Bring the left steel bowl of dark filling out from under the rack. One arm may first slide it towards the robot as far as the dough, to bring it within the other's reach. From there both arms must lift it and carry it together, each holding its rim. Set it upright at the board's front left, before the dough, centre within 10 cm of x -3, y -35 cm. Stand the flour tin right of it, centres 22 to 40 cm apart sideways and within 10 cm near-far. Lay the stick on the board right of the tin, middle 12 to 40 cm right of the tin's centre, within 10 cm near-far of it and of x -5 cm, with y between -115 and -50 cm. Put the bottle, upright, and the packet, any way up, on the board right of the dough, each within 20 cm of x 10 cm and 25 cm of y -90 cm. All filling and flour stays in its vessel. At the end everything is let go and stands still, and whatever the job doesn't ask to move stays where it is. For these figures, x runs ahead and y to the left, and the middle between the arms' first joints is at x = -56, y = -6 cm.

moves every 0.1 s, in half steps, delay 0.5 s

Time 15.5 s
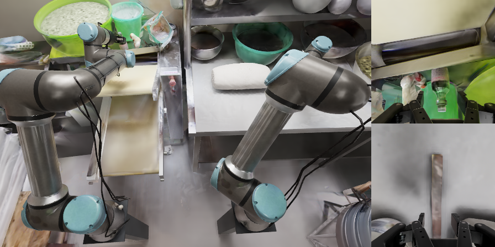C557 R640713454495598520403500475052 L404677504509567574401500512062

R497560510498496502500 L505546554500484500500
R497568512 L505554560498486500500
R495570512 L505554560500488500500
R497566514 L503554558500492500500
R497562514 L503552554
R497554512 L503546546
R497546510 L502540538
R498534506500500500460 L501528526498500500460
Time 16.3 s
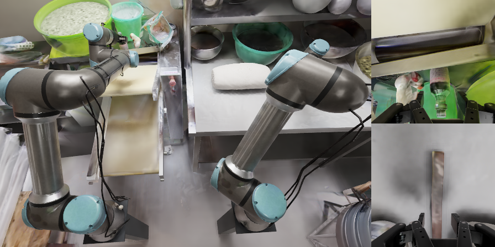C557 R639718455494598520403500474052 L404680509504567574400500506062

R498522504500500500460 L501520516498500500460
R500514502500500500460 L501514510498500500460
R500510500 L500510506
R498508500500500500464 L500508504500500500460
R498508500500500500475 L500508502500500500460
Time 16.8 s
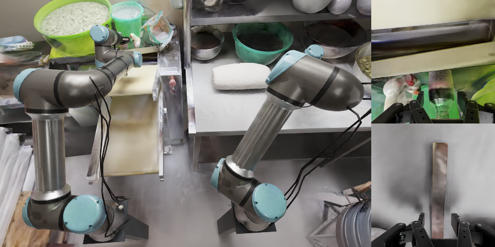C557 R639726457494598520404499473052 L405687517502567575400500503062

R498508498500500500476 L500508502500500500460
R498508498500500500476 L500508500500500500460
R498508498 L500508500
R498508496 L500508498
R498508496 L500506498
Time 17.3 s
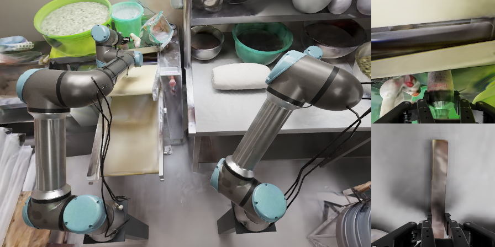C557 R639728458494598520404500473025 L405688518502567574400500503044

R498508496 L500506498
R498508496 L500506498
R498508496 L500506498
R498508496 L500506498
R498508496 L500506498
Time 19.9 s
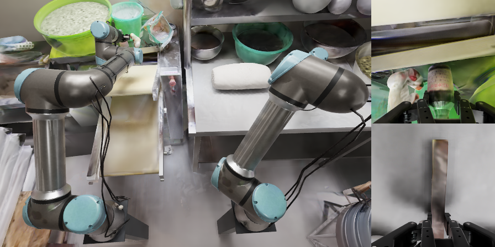C557 R642726453494598520404500473025 L406684518502567574400500503044

R545514435 L665456403502554500490
R530520456 L679468400502556500490
R519520475 L689474399502558500490
R511518487 L695480399502560500490
R506514494500500500528 L697482399502560500490
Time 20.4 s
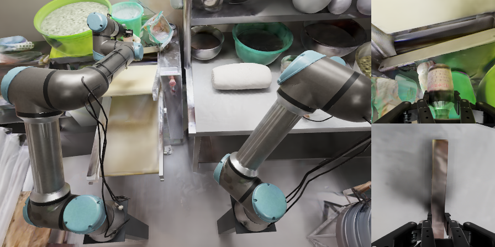C557 R654725435494598520404499473025 L418670509513568572402500517044

R504512496500500500528 L699484399502562500490
R502506498500500500528 L699486399502562500490
R502504498500500500528 L699488399502562500490
R502488496500500500518 L699492401502564498490
R504472494 L701496403502564498490
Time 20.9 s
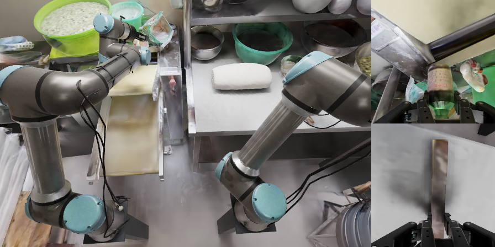C557 R658727428494598520404500473025 L442667496531568567409500542044

R495450490500498502500 L701500407502566498490
R487428491504494504500 L701504409500568500490
R462410494508486508500 L704510413500568500490
R440398499515478513500 L704516413500570500490
R402398505521464519506 L704516413500570500490
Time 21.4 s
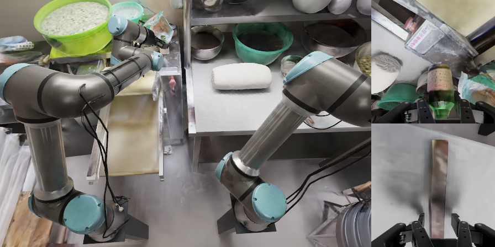C557 R658728428494598520404500473052 L475666480553567552430500571044

R371400513528454527506 L704516415500570498490
R343406521534446532509 L704516415502570498490
R323410526538440536509 L702518415502568498490
R311412528540436538507 L702518415502568498490
R303414531542434538506 L702518413500568500490
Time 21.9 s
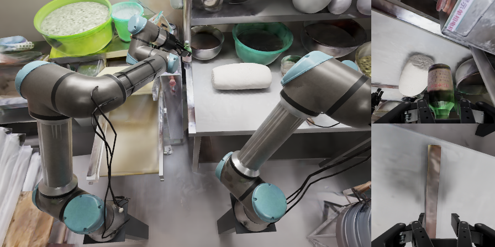C557 R655718427490597522405497469052 L506668467567567530459500591044

R301414531542434540507 L688516420500564500490
R299414531542434540506 L674514424500560500490
R301414529542434540506 L645512436500550500490
R303414529542434540506 L619508445500542498490
R317418528540438536506 L582504461500528498490
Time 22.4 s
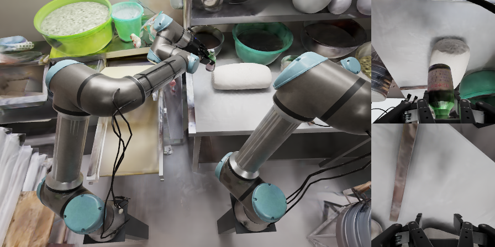C557 R631705430466589532419490442061 L536671454574567504494500600044

R331424525538444534506 L551502475500518498490
R359436522532454528500 L529498486500510498490
R383450518525462525500 L516498493
R421466512517474517500 L508496496
R450478509511482509500 L504496498
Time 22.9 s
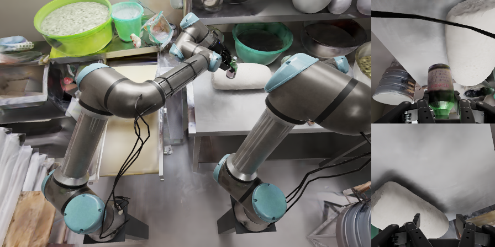C557 R601693434437571532446491416069 L560674444572567483523501597044

R474486503506490506500 L502496498
R486492503502494502500
R494496500
R496498502
R498498500
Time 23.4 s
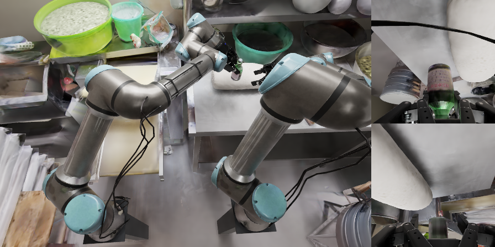C557 R581684437421556525468499405074 L565674442571567478528501596044

hold
hold
hold
hold
hold
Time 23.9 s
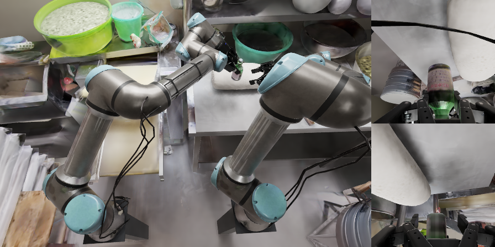C557 R578683438420555524472500404074 L566674441571567478529501596044

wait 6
R490500505
R478500507
R459502512
R439502517
R431502520
R425502522
R429502520
R435500520
R447500515
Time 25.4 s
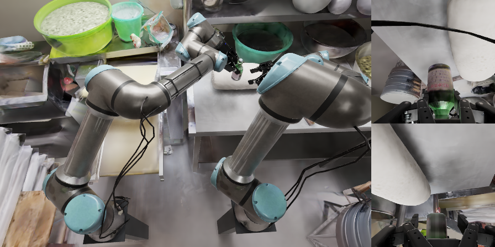C557 R577683438420555523472499404074 L566674441571567478529500596044

R455500513
R468500510500500500460
R480500507500500500460
R488500505500500500460
R494500502
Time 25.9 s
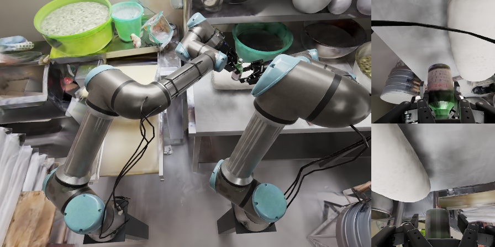C557 R566683441420555523472500404074 L566674441571567478529500596044

R496500500500500502460
R498500500500500502460
R498500500500500502460
R498500500500500500460
hold
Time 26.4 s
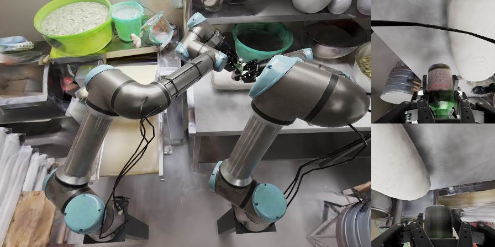C557 R562683442420555523472499404052 L566673441571567478529500596044

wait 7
L502502500500500502530
L502502500500500502530
L502502500500500502530
L502502500500500500530
L502502500500500500530
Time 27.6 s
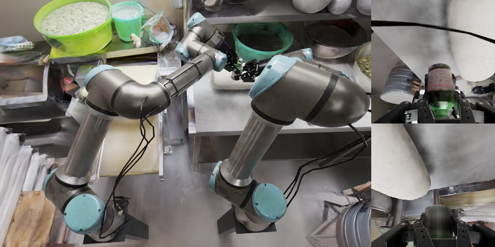C557 R562683443420555524471500404048 L565673442571567478529500596044

L500504500500500500515
L500504500
L500504500
hold
hold
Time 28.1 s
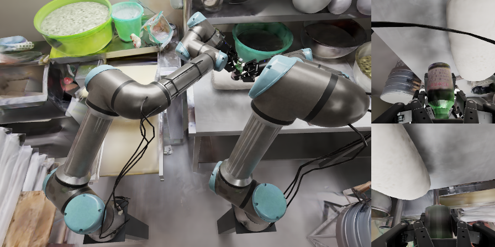C557 R561683443420555524471499404048 L566673442571567478529500596059

hold
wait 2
R514500497 L488488503
R530500492 L476478507
R557500487500502502490 L453460515
R581502484500504500490 L431442520500496498500
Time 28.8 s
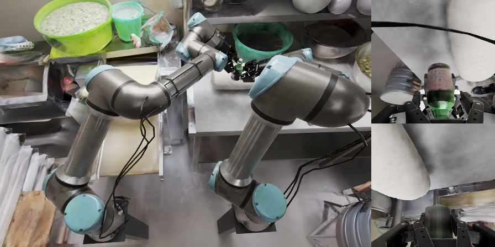C557 R561683443420555523472499404048 L566674442571567478529500596074

R615506484500512500490 L399430530500488496500
R641510484500520500490 L374428539498482494500
R668516493500532500490 L344438547496470492500
R686520500500540502490 L325446556495462490500
R699526509500548502490 L307458561493452488500
R707528515500554502490 L297466563493446486500
R713530516500558502490 L289472564491442484500
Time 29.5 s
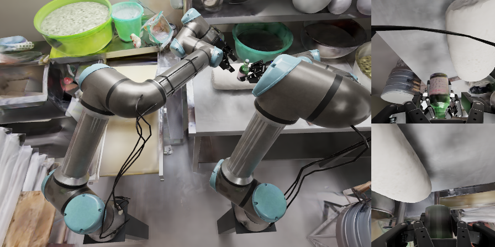C557 R571683441420555525470500405048 L558669444572567479527501596074

R715530518500562500490 L287474564491440484500
R717530520500562502490 L283476566491440482505
R717530520500564502490 L283476566491440482505
R717530520500562502490 L283478566491440482506
R717532520500562502490 L283478566491440484506
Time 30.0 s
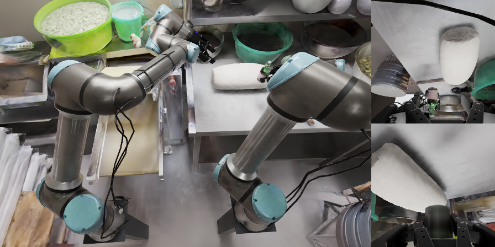C557 R599686441427555542450500413048 L532663453578563493507503600074

R714534524500562502490 L281478566491440484505
R714536530500560500490 L281480568491440484500
R709544541500558500490 L284486570491440484500
R705550549500556500490 L284492574491442486500
R700560561500554502490 L288504580493444488500
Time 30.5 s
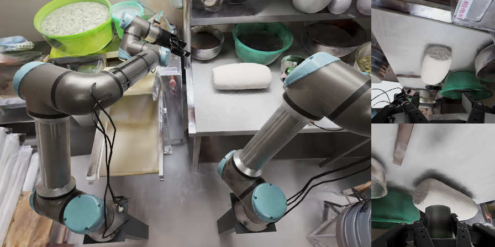C557 R631690445445555563425500434048 L500660463581556515476509597078

R694568571500552502490 L290514584493444490500
R691574580500550502490 L295532591494446492500
R687578584500550502490 L297540595494448492500
R679580582500548500490 L309548601496452494500
R671582581500546500490 L321554604496456496500
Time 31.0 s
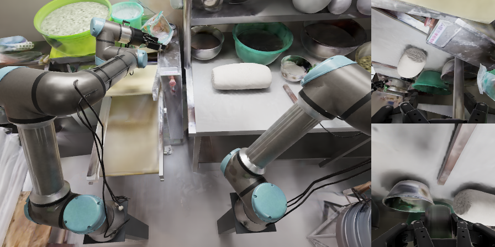C557 R663696450466555577408500460048 L467659474577552537448517584081

R646586572500538500490 L350562610498464496500
R626588561500532500490 L374566615498470498500
R591586545500524502490 L410568613500480498500
R564584533500516502490 L438568612500486498500
R537574520500510502490 L461560596500492500500
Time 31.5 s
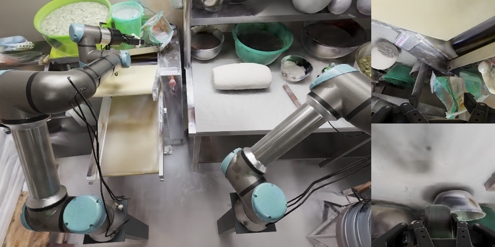C557 R689705460485555582402500483048 L440663486567550554430522568081

R521566511500506500490 L476554581
R508552506 L487536557
R502540504 L492522534
R500528502 L495512518
R500518502 L497504510
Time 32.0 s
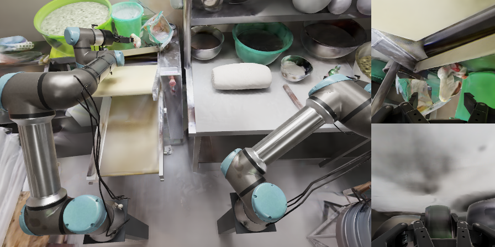C557 R710718470501555584400500501048 L420674504558550564420523555081

R500512500 L498502504
R500510500 L498500502
R498508500
R498504500
hold
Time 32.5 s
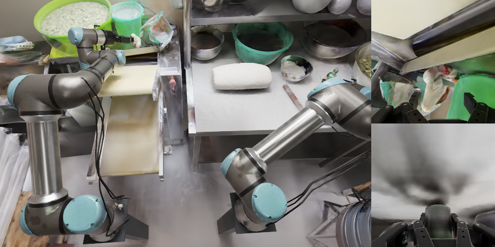C557 R712724471503555584400500503048 L418679512557550565419523554081

hold
hold
R500500500500500500527 L506502500500490498500
R500500500500500500527 L512504499498480496500
R499492490500500500527 L522510503498470496500
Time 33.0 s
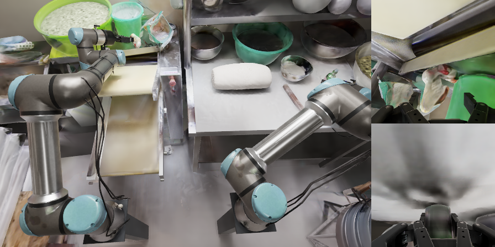C557 R711726471503555584400500503048 L418680513557550565419523554081

R499486480500500500527 L531508508498464496500
R498472460500500500520 L533512518498470496500
R499454446 L533516526500478496500
R490432430494496500500 L532520534500486498500
R484412421488494501500 L530524538500492498500
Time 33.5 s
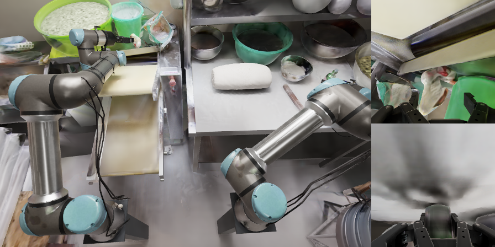C557 R711726471502555584400500503051 L418681513555550566417524550081

R470394422480494501500 L530530542
R458382424472494504500 L530528542
R445386441466502510500 L526526537
R433394456463510514500 L524522533
R427418478461528524491 L517516521500500500460
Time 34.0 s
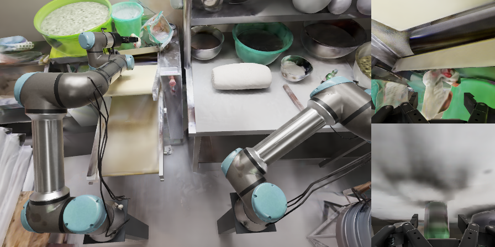C557 R711722465502556583400500503074 L422683516546550573411526538081

R422442496462542532491 L513512513500500500460
R421466512464558538484 L508506508500500500460
R421486524466570544485 L504504504
R422498532468578546487 L504502502500500500460
R422506536469582548487 L504502502500500500460
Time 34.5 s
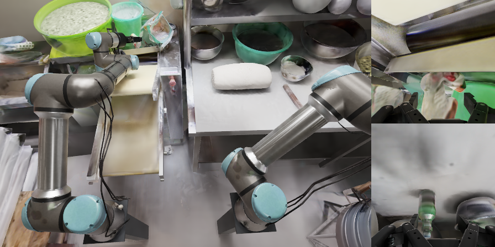C557 R704706456499567574400496502074 L426687522545550574411526537081

R424506540469584548487 L504504500500500500460
R424508540470584546488 L502502500500500500460
R430508538472578544489 L502502500500500500460
R434508536474574539490
R446510529478562533493
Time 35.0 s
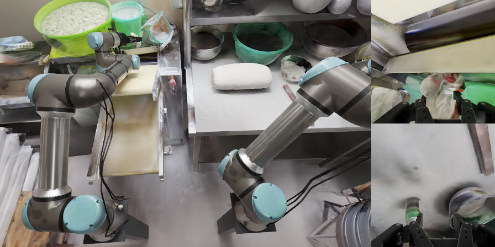C557 R692702457504580559408479534059 L427688523545550574411526537049

R453510525482552529493
R469506516487534519500
R481504511491522513500
R490502507494512506500
R494502502498506502500
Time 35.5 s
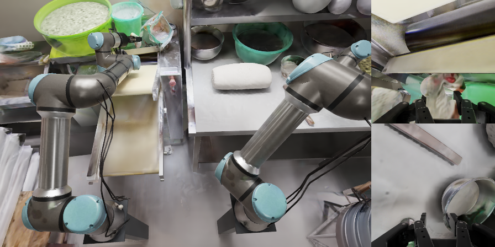C557 R681703463505590544437468571044 L427688523545550574411526537049

hold
hold
hold
hold
hold
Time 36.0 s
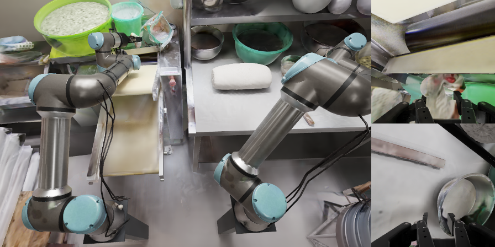C557 R677704466504593537454468583039 L427688523545550574411526537049

hold
hold
hold
R500506508
R499516514
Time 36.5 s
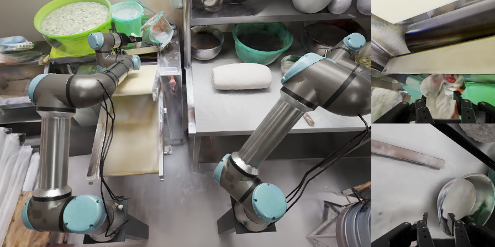C557 R676705466504593537455468584039 L427688523545550574411526537049

R497532524
R498550530
R498558530
R500562530
R502562528
R501562526
R501554522
R501546518
R501534512498500502461
R500524508498500502461
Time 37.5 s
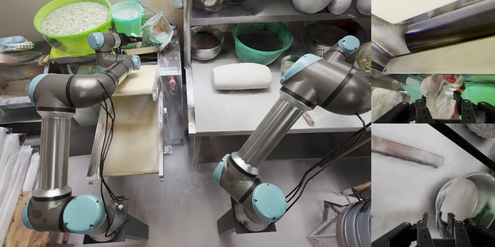C557 R676710469504593537455468583039 L427688523545550574411526537049

R500516504498500502461
R500510502
R500508500500500500477
R500506500500500500493
R500506500500500500494
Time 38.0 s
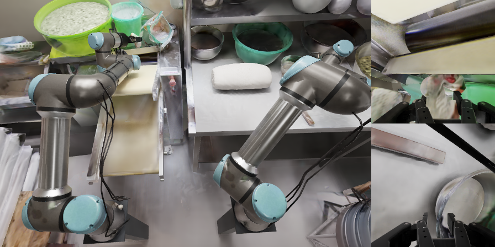C557 R676718473504593537455468583039 L427688523545550574411526537049

R498504500500500500494
R498504498500500500494
R498504498
R498504498
R498504498
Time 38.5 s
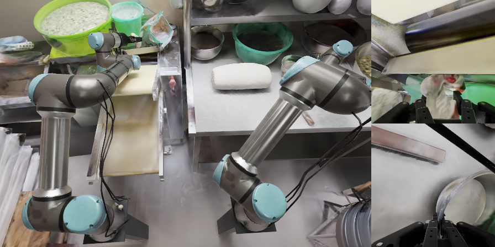C557 R676719473504593537455468583006 L427688523545550574411526537049

R498504498
R498504498
R498504498
R498504498
R498504498
R498504498
R498504498
R498504498
R498504498
R498504498
R498504498
R498504498
R498504496
R498504496
R498496492 L496496496
R499488488 L492492492
R501472480 L485484485
R502458472 L479476479
R505444452500494500494 L468462468
R508430435500490500494 L462452462
R503432408502482500494 L451442451
R500436386502476500494 L443436443
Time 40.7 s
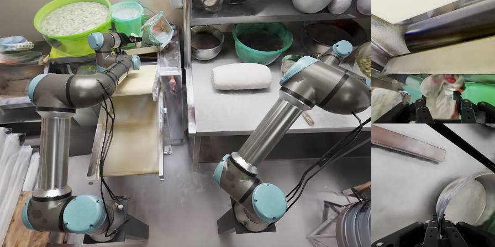C557 R676719473504593537455468583006 L427688523545550574411526537049

R486448363502470500494 L450430431498502496490
R476458347502464500494 L460424420496504494490
R457468338502462498494 L491418404491508488490
R443476333502460498494 L522414391487512483490
R421484340502460498494 L564414384481514477490
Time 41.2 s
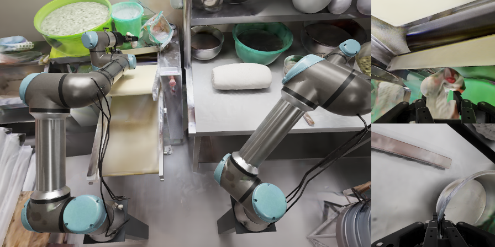C557 R677713465502593537452469582006 L422683518545550574411526537049

R407488347502460498494 L598418380476516471490
R388494360502460500494 L634424388470514466490
R375496373502462500494 L661430397464514464490
R362502389502464500494 L682440414458510464490
R352508402502466500494 L696448429454508464490
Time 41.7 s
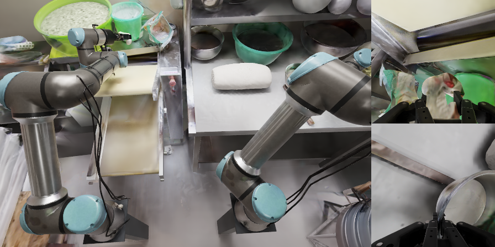C557 R672708442495593536438468572006 L418672506549551571413531538049

R351518418502468498494 L707454441450506465490
R354526432502470498494 L713458448448506465490
R369536449502474498494 L716458452448506465490
R384542464500478498494 L718458454446504467490
R411542477500484498494 L718458456446504467490
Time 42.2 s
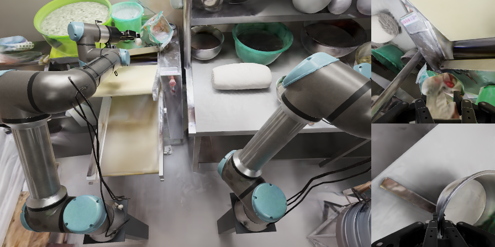C557 R655708422487593535425468558006 L437662490562552559423551537049

R433540486500488500494 L720462456446504467490
R457532490502492498494 L720474456444504469490
R476524495 L720480456444502469490
R486516497502498500533 L718492452442502473490
R492508498502498500533 L716504450441500477490
